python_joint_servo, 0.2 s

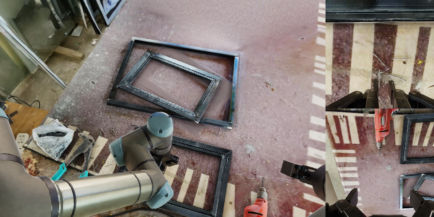R joints 51 -124 112 -101 -72 -36, 397 -307 415, 48 1 -88, -1 100 0, 86. L joints 52 -77 124 -138 -90 -41, 444 75 30, 0 0 -100, -6 100 0, 19. Camera 87 -64 1011, 51 19 -84, 34 -94 0
right.servo_j([0.882, -2.160, 1.946, -1.763, -1.262, -0.620])
right.gripper.move(0.086)
left.servo_j([0.899, -1.337, 2.167, -2.413, -1.578, -0.718])
left.gripper.move(0.019)

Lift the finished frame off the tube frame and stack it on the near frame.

right.servo_j([1.102, -2.019, 1.956, -1.916, -1.380, -0.409])
right.gripper.move(0.058)
left.servo_j([0.976, -1.350, 2.078, -2.316, -1.577, -0.624])
left.gripper.move(0.058)
